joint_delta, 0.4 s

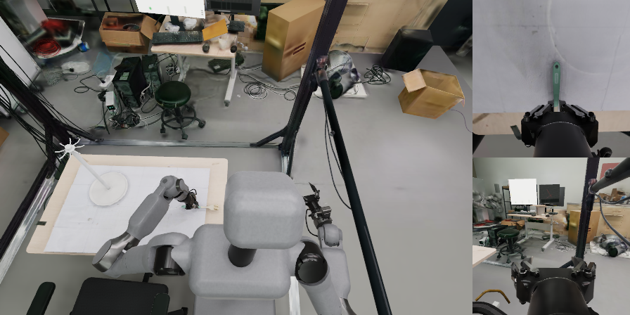R joints -102 64 54 117 28 -7 -21, 422 -332 146, 93 24 -26, 25 -97 1, 88. L joints 57 -40 -11 -113 -157 -28 -82, 337 216 17, 5 -30 -95, 100 2 5, 11. Camera -138 25 1280, 54 -1 -84, 2 -100 2

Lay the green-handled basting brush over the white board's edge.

L504500496499498504503533
